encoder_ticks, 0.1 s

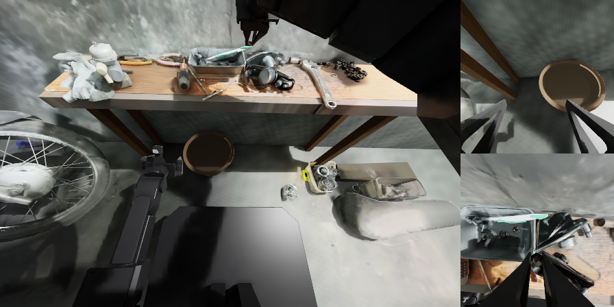R joints -89 13 80 -78 -72 -58 80, 709 -40 101, 46 5 -89, 8 -100 -1, 18. L joints -16 -10 3 106 0 1 -32, 477 280 -233, 86 11 -51, 2 -98 -17, 99. Torso joints 260. Base. Camera 218 21 267, 50 -2 -87, 0 -100 3
1031,2200,2954,1162,1229,1386,2963,18,1866,1936,2080,3258,2050,2059,1687,99,260,0,0,2048

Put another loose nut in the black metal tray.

1023,2119,2970,1258,1170,1403,2939,3,1866,1936,2080,3258,2050,2059,1687,99,260,0,0,2049
